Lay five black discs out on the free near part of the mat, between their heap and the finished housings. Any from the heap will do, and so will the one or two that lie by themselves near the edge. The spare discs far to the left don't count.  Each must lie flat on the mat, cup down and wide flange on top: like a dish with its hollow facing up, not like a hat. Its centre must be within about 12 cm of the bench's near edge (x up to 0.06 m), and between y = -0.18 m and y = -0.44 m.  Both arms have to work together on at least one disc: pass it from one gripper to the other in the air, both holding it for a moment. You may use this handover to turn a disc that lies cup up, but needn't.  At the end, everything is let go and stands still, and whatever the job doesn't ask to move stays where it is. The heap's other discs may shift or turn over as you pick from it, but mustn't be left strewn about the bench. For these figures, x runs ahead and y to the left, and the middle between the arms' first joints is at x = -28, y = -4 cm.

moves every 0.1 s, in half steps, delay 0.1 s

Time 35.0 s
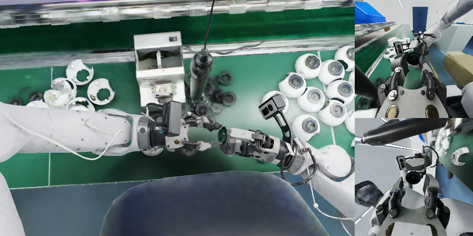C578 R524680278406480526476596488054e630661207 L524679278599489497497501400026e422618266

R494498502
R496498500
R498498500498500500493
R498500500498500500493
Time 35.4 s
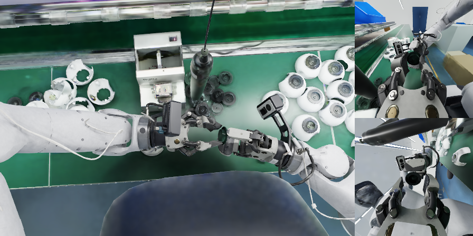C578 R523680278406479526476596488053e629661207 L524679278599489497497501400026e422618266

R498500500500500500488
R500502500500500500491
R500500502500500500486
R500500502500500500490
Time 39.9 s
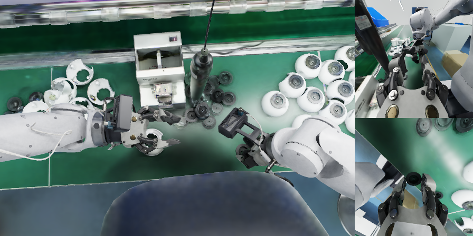C578 R541712273469595508564515575040e627660227 L500671279599489497497501400037e403611255

R492518497513486479490
R492524497507492488490
R492530495502494496490e499490514
R498536500e507480509
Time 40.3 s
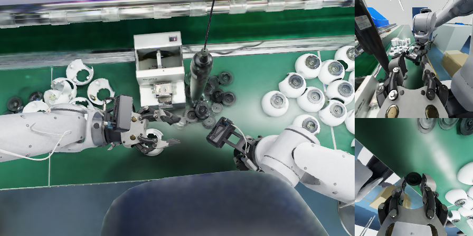C578 R540717272481597513559501581040e623663232 L500671279599489497497501400037e402611255

R506536500
R504526502
R502520498
R500514498
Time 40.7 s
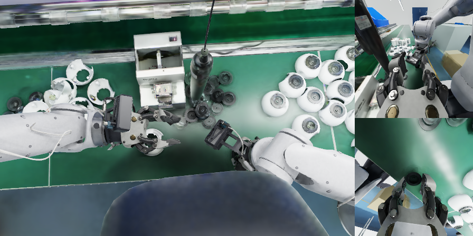C578 R541723273482597514559500581040e624661233 L500671279599489497497501400037e402611255

R500510498e505484508
R500506500500500500514e505480510
R506502504502502500511
R504484502502500500507
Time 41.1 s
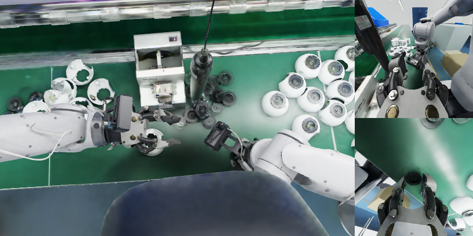C578 R540725272481597513558500581046e624660234 L500671279599489497497501400037e402611255

R506472498
R504468500
R504482502
R502484502e505478508
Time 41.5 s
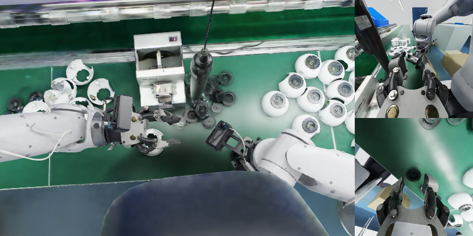C578 R541721272481597513558500581050e625657234 L500671279599489497497501400037e402611255

R504482500e507474511
R504482502
R504486502
R502488498
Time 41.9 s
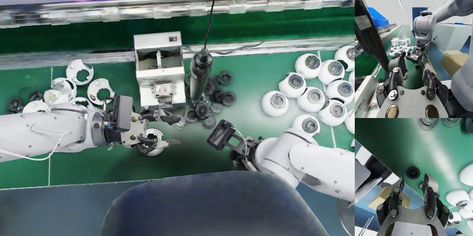C578 R541718271481597513558500581050e626654235 L500671279599489497497501400037e402611255

R502488500
R502486500e504480506
R502488502e505478508
R504492504
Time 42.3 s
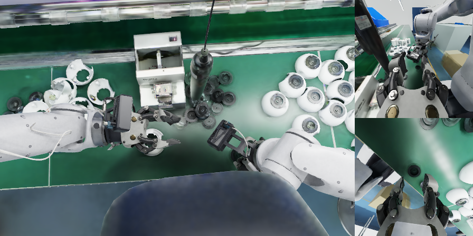C578 R542716271481597513558500581050e627652236 L500671279599489497497501400037e402611255

R502496502
hold
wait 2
R503496514500494502500
R508492531500488502500
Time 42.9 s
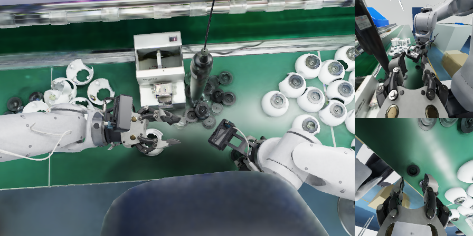C578 R542715271481597513557500582050e627651236 L500671279599489497497501400037e402611255

R516486557502482502500
R515482571504478504500
R515482575504480506500
R509484575504480504500
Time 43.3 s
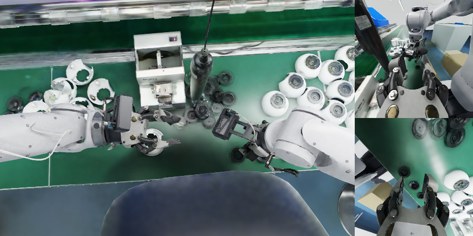C578 R544713281476597510544502590050e627649237 L500671279599489497497501400037e402611255

R505486577504480504500
R501486576504478506500
R501490548502488504500
R493494550502488502500e484492531
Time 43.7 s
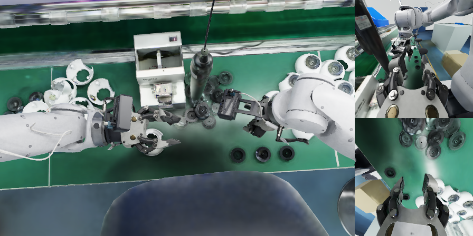C578 R545711295472596508530501595050e624650242 L500671279599489497497501400037e402611255

R488496561502478504500e473494544
R489496577502476504500
R491498549502488502500
R485504545502490502500
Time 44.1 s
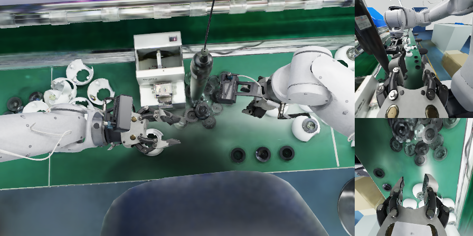C578 R543710307468595504517501599050e619649249 L500671279599489497497501400037e402611255

R480508557502482504500
R475508566502480504500
R481506545500488502500e469488536
R480508533e474486530
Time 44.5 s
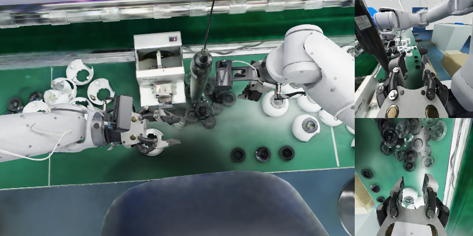C578 R540711317466594501506501600050e613651256 L500671279599489497497501400037e402611255

R486510533502496500500
R484510531
R486508523
R487506519
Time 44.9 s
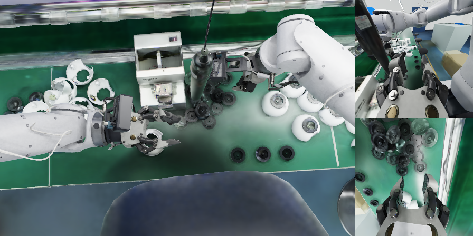C578 R537713323465594501504500600050e608649261 L500671279599489497497501400037e402611255

R489506515500498500500e485488517
R491504511e487486513
R497502512
R493502512
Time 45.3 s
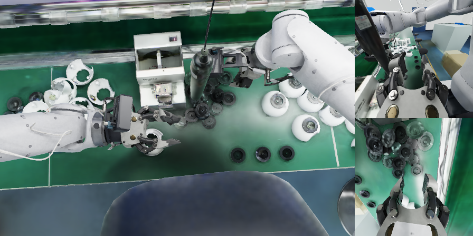C578 R535714326465594501503500600050e605648263 L500671279599489497497501400037e402611255

R493504510500498500500
R493504510
R495502508
R498502504
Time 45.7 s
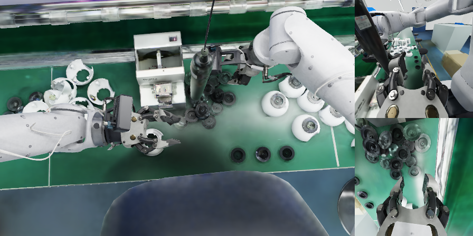C578 R534715328465594501502500600050e604648264 L500671279599489497497501400037e402611255

hold
hold
hold
R498508500
R496518500
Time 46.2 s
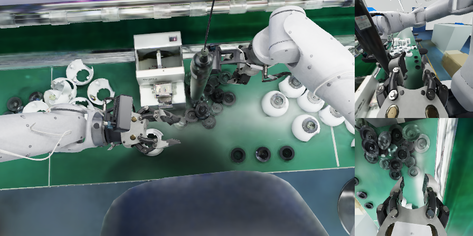C578 R534715328465594501502500600050e603649265 L500671279599489497497501400037e402611255

R494534498
R492546495
R492542495
R492532495
